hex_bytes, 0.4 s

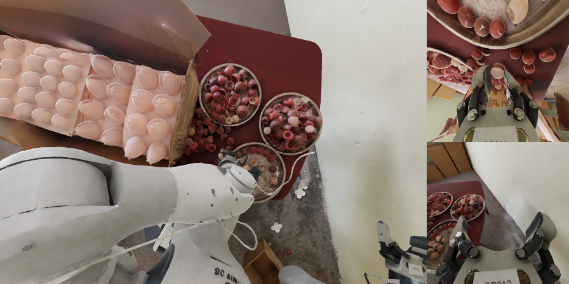R 501 407 -237, 28 29 91, 95 2 -30, 126. L 41 620 -84, -3 98 19, -53 14 -84, 26. Camera 704, 0 100 -4, 100 0 0

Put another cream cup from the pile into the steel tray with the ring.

80080080080080080000090E8647D57AA87584DD77
